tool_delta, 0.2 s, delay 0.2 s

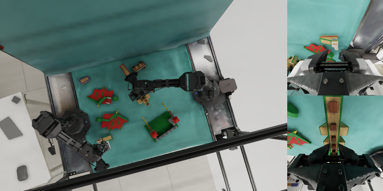R 0 1389 169, 11 98 -17, 84 0 55, 31. L -273 1380 -143, -8 97 24, -95 0 -32, 49. Camera 1495, 1 99 12, 100 -1 0

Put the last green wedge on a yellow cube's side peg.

R503502515500502499469 L500500500500500500501
